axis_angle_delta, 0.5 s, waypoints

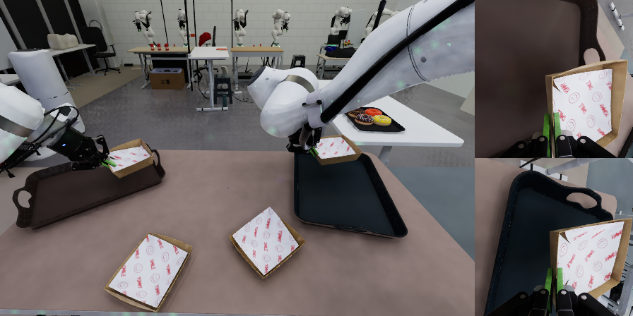R 638 -295 92, 9 -63 -77, 10 -76 64, 8. L 566 383 86, 34 -45 -83, 50 -66 56, 7. Camera 12 -30 493, 82 0 -57, 0 -100 0

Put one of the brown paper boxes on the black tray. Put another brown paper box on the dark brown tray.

right position: 1.2 -2.3 -0.3; rotation: -0.01 0.02 -1.00 13.9; gripper: 0.8
left position: 2.1 2.4 -2.2; rotation: -0.87 -0.48 0.11 0.2; gripper: 0.7
